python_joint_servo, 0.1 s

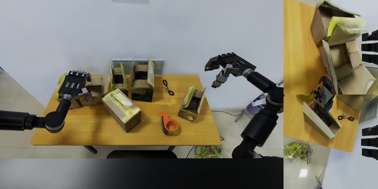R joints 108 -79 -35 -96 51 64 -62, 569 -424 273, -17 7 -98, -90 40 19, 114, tips -111 -40 144, -162 -174 131, -136 -195 131, -109 -214 123. L joints -124 -35 0 102 55 -80 75, 552 350 167, 6 9 -99, 83 55 10, 114, tips -109 43 143, -160 173 129, -134 195 129, -108 213 121. Torso joints 27. Base. Head 0 54. Camera 42 2 860, 58 0 -81, 0 -100 0
right.servo_j([1.883, -1.384, -0.613, -1.684, 0.889, 1.123, -1.078])
right.gripper.move(0.114)
right.move_thumb(-0.111, -0.040, 0.144)
right.move_index(-0.162, -0.174, 0.131)
right.move_middle(-0.136, -0.195, 0.131)
right.move_ring(-0.109, -0.214, 0.123)
left.servo_j([-2.162, -0.618, 0.006, 1.782, 0.968, -1.400, 1.313])
left.gripper.move(0.114)
left.move_thumb(-0.109, 0.043, 0.143)
left.move_index(-0.160, 0.173, 0.129)
left.move_middle(-0.134, 0.195, 0.129)
left.move_ring(-0.108, 0.213, 0.121)
torso.move(0.027)
base.move(0.000, 0.000, 0.000)
head.move(0.000, 0.948)

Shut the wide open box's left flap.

right.move_thumb(-0.112, -0.040, 0.144)
left.servo_j([-2.158, -0.629, -0.001, 1.744, 0.973, -1.378, 1.297])
left.move_thumb(-0.109, 0.044, 0.143)
left.move_index(-0.159, 0.172, 0.129)
left.move_middle(-0.134, 0.194, 0.129)
left.move_ring(-0.107, 0.212, 0.122)
head.move(0.000, 0.946)
